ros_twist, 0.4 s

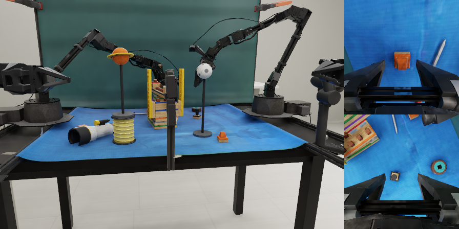R 135 -176 165, 22 46 -86, 91 -42 1, 56. L 265 -6 35, 2 -4 -100, -100 3 -2, 52. Camera -979 107 274, 96 -14 -22, -15 -99 0

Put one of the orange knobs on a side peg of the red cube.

right_twist: {linear: {x: 0.000, y: 0.000, z: 0.000}, angular: {x: 0.00, y: 0.00, z: 0.00}}
right_gripper: {position: 0.056}
left_twist: {linear: {x: 0.000, y: -0.002, z: 0.000}, angular: {x: 0.00, y: 0.00, z: 0.00}}
left_gripper: {position: 0.052}
